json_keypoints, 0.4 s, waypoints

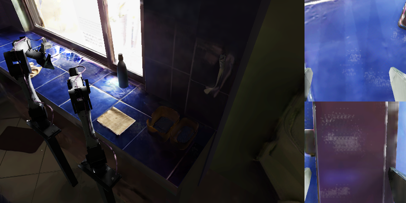R 322 290 25, 34 52 -78, 83 -56 -1, 87. L 297 529 197, 74 -17 -65, -21 -98 2, 86. Camera -285 -787 1006, 59 43 -68, 59 -80 0
{"right": {"points": [280.3, 227.9, 119.0, 277.6, 320.2, 25.6, 365.7, 259.9, 24.5]}, "left": {"points": [207.6, 549.4, 274.6, 285.6, 477.0, 197.9, 307.8, 580.7, 195.9]}}

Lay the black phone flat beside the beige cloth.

{"right": {"points": [258.1, 195.5, 186.5, 256.9, 287.8, 93.0, 345.0, 227.0, 93.2]}, "left": {"points": [208.0, 548.5, 275.2, 285.9, 476.0, 198.2, 307.6, 580.6, 195.9]}}
